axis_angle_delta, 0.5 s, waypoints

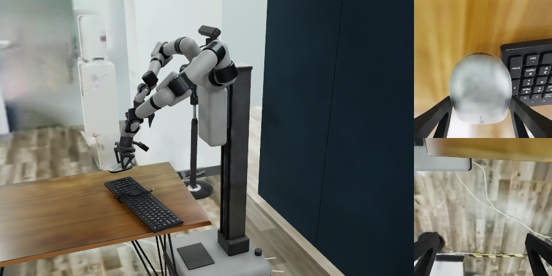R 343 -179 185, -1 0 -100, 100 0 -1, 89. L 487 27 85, 25 4 -97, -13 99 1, 58. Base. Camera 775 1717 822, -36 -87 -34, -92 39 0

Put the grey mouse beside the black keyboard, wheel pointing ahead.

left position: 4.0 -1.3 -2.8; rotation: 0.02 -0.05 -1.00 5.5; gripper: 4.8
